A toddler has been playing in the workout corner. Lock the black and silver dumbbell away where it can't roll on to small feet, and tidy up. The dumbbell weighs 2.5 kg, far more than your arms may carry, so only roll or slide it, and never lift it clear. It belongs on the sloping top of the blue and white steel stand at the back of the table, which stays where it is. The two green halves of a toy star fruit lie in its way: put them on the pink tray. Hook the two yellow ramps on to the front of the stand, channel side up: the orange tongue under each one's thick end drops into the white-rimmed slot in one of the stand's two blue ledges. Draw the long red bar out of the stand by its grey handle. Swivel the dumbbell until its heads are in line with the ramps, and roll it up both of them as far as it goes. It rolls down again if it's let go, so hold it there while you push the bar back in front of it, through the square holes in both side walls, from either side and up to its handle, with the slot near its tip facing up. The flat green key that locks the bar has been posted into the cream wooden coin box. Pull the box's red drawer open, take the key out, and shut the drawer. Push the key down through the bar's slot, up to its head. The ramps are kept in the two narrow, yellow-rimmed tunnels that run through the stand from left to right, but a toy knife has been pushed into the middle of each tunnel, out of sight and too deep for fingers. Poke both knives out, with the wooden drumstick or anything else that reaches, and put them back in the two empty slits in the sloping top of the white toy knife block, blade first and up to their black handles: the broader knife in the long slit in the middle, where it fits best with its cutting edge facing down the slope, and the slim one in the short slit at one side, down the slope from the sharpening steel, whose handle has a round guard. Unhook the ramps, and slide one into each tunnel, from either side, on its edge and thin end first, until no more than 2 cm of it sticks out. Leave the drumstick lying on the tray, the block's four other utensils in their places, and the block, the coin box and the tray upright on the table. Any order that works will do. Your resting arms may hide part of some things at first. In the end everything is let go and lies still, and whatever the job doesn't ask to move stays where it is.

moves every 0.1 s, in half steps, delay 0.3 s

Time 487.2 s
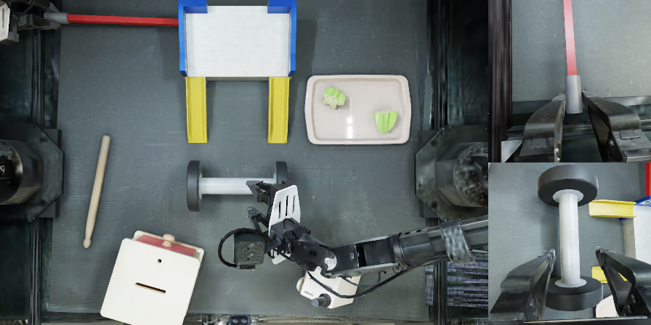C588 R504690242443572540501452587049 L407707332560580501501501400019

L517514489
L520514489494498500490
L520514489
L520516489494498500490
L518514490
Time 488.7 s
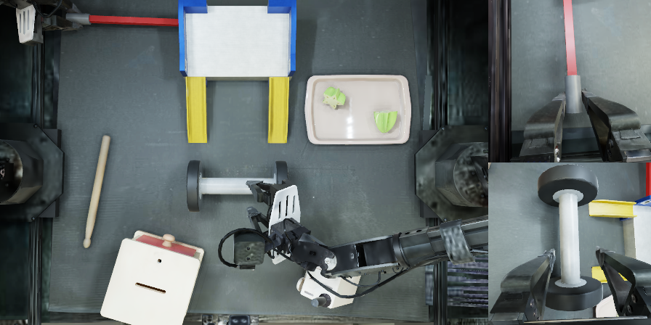C588 R504690242443572540501452587049 L418708332560580502501501400019

L518516487494498500490
L516514490
L514516489
L516514490
L516514490
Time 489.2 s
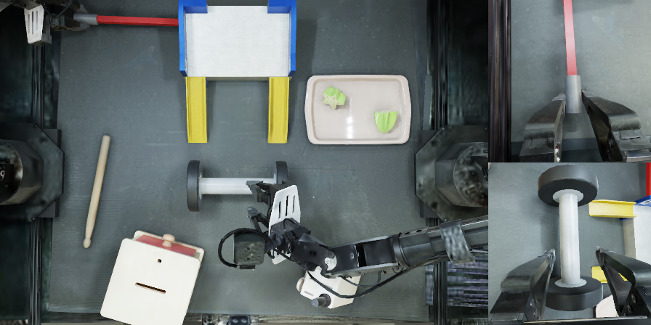C588 R504690242443572540501452587049 L421708332560580502501501400019

L518514490
L518514490
L518514490496500499490
L517514492
L516514490
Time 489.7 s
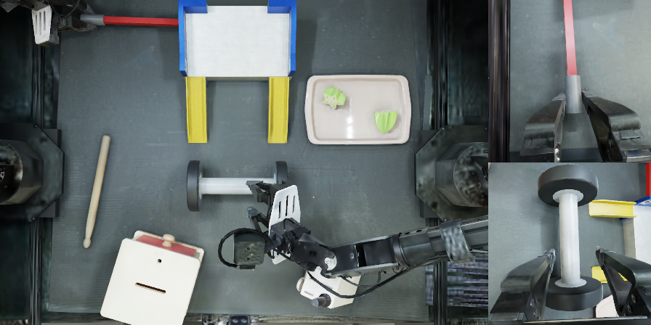C588 R504690242443572540501452587049 L425709332560580502502501400019

L516514493
L516512493
L517514492
L516512493
L518512496
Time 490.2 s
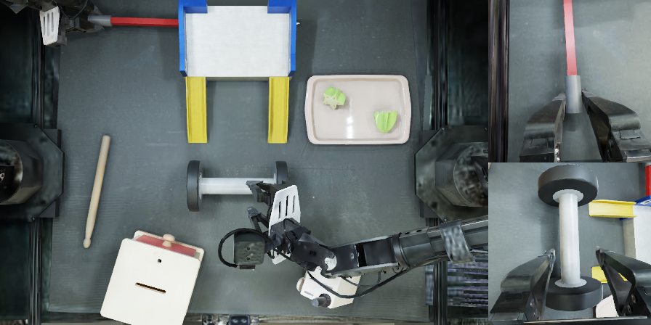C588 R504690242443572540501452587049 L428709332561579501502501400019

L517510497
L518510496
L518508499
L518508499
L516508499
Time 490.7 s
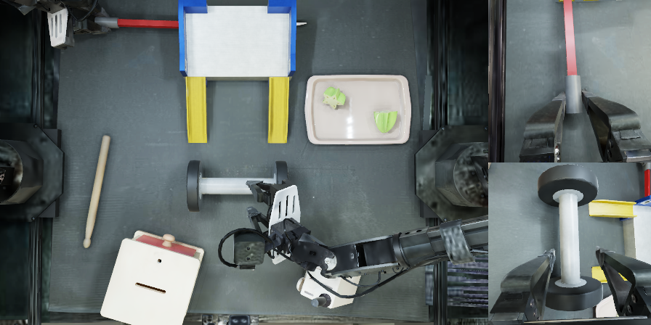C588 R504690242443572540501452587049 L432710331561579501501500400019

L517508500
L517510500
L520508497
L518510499
L518508499
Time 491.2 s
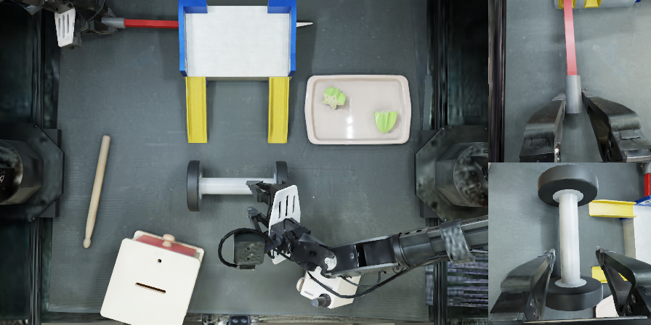C588 R504690242443572540501452587049 L435710331561579501502500400019

L518508499
L518510499
L520508500
L518508499
L517508497
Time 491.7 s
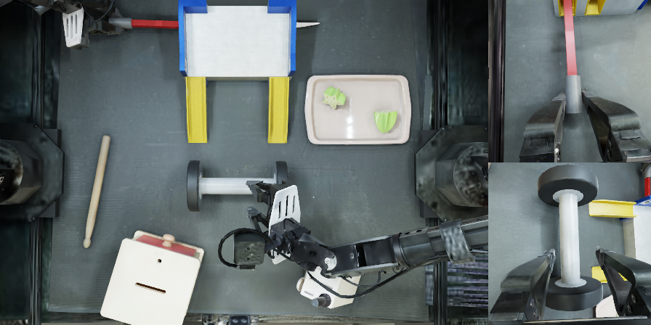C588 R504690242443572540501452587049 L439710331561579501502500400019

L517506500
L517510500
L520510500
L521508499
L518508499
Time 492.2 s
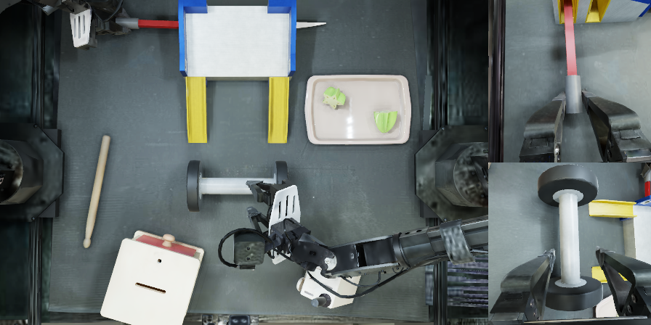C588 R504690242443572540501452587049 L442710331561579501502500400019

L518510499
L517508500
L517508500
L517508500
L517508500497500500490
